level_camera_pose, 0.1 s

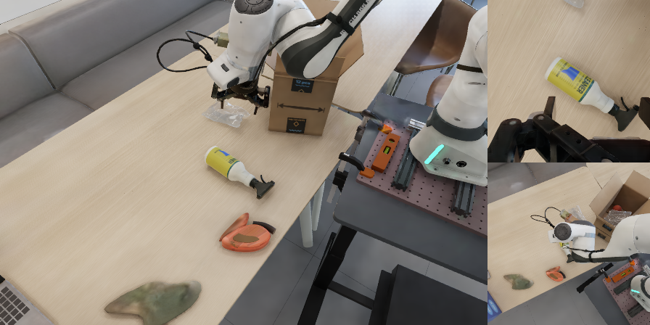R -8 571 691, -9 96 27, 99 12 -11, 84. Camera 848, 1 75 66, 100 -1 0
R498643423491596527599512489084

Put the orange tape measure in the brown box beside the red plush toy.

R498648414487596524599512507084
